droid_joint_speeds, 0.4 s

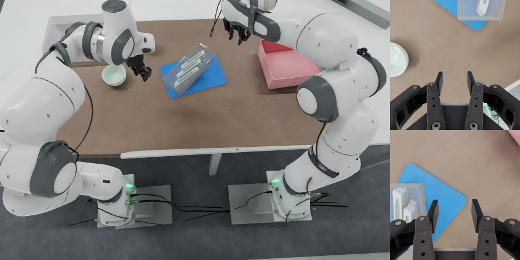R joints 15 15 6 -92 -1 106 63, 593 -174 203, 0 -1 -100, -65 -76 1, 45. L joints -13 -18 -12 -130 -3 112 21, 423 239 202, 0 1 -100, -65 -76 0, 45. Camera -156 20 1026, 37 0 -93, -4 -100 -2

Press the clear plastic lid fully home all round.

[0.00, 0.00, 0.00, 0.00, 0.00, 0.00, 0.00, 0.49, 0.00, 0.00, 0.00, 0.00, 0.00, 0.01, 0.01, 0.49]
